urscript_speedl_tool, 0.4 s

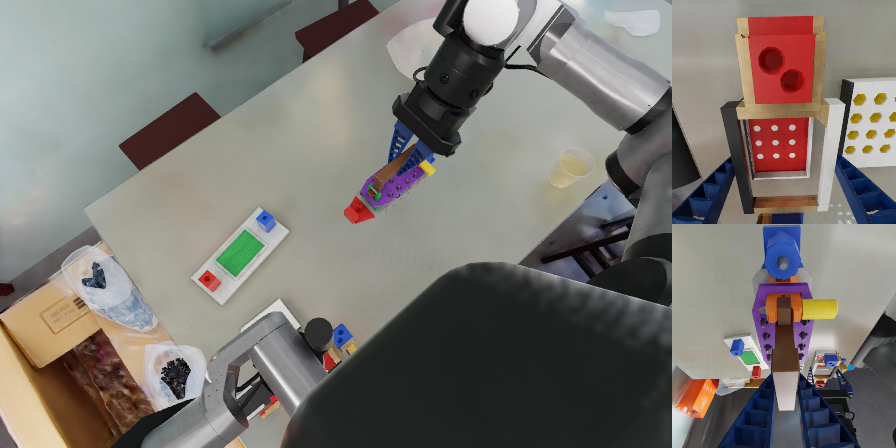R 103 655 358, -38 87 -31, 65 1 -76, 18. L -56 837 46, 0 100 1, -62 -1 78, 86. Camera 886, 0 93 36, 100 0 0

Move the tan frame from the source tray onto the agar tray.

speedl(in_tool([0.000, 0.000, 0.000, 0.00, 0.00, 0.00]), a=5) # right
rq_move(247) # right
speedl(in_tool([0.000, -0.008, 0.026, 0.00, 0.00, 0.00]), a=5) # left
rq_move(70) # left
